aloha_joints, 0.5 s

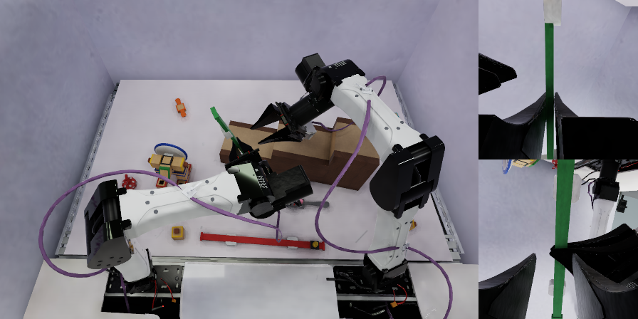R joints 24 114 111 -78 -53 89, 303 -6 258, -22 77 -60, -90 -39 -17, 40. L joints -72 97 84 -63 -63 86, 267 49 264, 88 19 -45, -34 89 -30, 7. Camera -110 32 836, 51 2 -86, 1 -100 -2
[-1.253, 1.688, 1.462, -1.099, -1.097, 1.506, 0.08, 0.412, 1.989, 1.935, -1.366, -0.929, 1.555, 0.49]

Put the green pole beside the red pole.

[-1.253, 1.699, 1.474, -1.108, -1.146, 1.502, 0.00, 0.412, 1.998, 1.936, -1.369, -0.928, 1.555, 0.51]
